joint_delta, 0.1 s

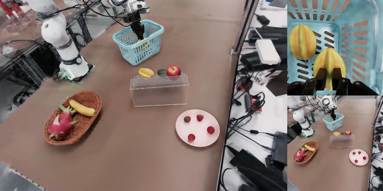R joints 36 0 9 -143 -25 144 4, 368 316 136, 22 -12 -97, 85 -45 25, 10. Camera 881 -603 739, -36 56 -75, 91 40 -13

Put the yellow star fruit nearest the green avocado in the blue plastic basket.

R498531496498462530536490
